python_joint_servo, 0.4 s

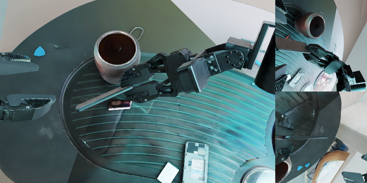R joints -95 -55 112 -105 -33 -17 35, 402 -11 118, -6 82 -57, 79 38 47, 8. L joints -16 74 2 -132 94 58 -17, 372 139 216, 29 -79 -55, -82 -50 28, 82. Camera 151 0 708, 38 -5 -92, -2 -100 5
right.servo_j([-1.661, -0.964, 1.961, -1.840, -0.575, -0.301, 0.616])
right.gripper.move(0.008)
left.servo_j([-0.283, 1.296, 0.042, -2.302, 1.643, 1.012, -0.303])
left.gripper.move(0.082)

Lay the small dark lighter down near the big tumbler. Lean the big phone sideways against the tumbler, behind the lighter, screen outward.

right.servo_j([-1.658, -0.965, 1.978, -1.819, -0.834, -0.145, 0.717])
right.gripper.move(0.000)
